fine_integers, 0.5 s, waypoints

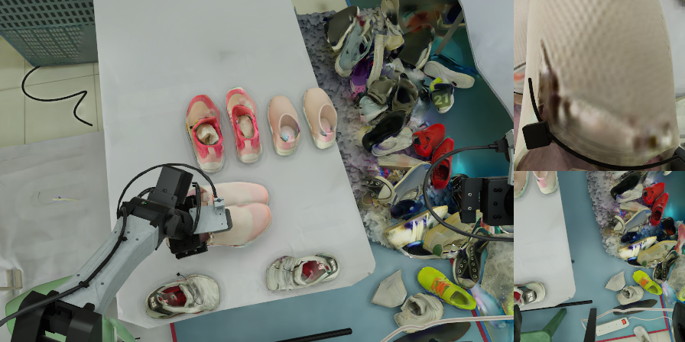R 276 -352 419, 47 0 -88, -1 -100 -1, 98. L 311 145 151, 10 -28 -95, -99 -16 -5, 74. Camera 98 32 1052, 35 -3 -93, -7 -100 0
27623,-35218,41916,-30442,138,-7555,9820,31067,14450,15114,22526,-19268,3899,7377

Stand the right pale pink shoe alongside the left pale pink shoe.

27638,-35220,41940,-30438,140,-7577,9820,28895,13444,11377,21739,-19052,3539,6777
